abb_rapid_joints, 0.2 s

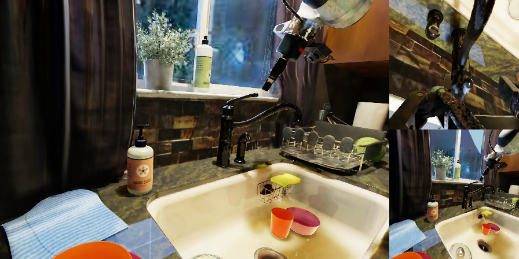R joints 8 -14 -7 -127 17 132 -51, 563 47 532, 32 26 -91, -64 77 -1, 61. Camera 107 596 509, 84 -51 -20, -51 -86 7
MoveAbsJ [7.6,-13.7,-7.3,-126.7,17.3,131.7,-50.5], vmax, fine, tool0;
g_MoveTo 60.6;

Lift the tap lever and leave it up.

MoveAbsJ [8.2,-10.7,-7.4,-125.7,20.1,133.7,-52.5], vmax, fine, tool0;
g_MoveTo 59.8;
